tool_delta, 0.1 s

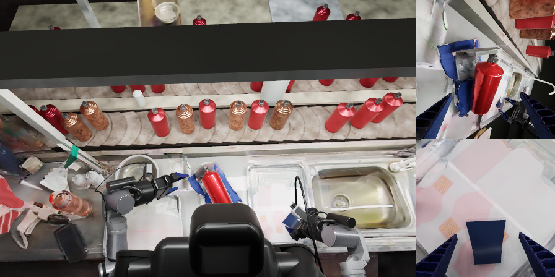R 345 1207 172, -36 86 36, 70 -1 72, 90. L -136 1080 307, 69 59 42, 52 -81 28, 103. Camera 1258, -2 91 42, 100 2 0

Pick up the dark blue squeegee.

R493498517500500499499 L500500500
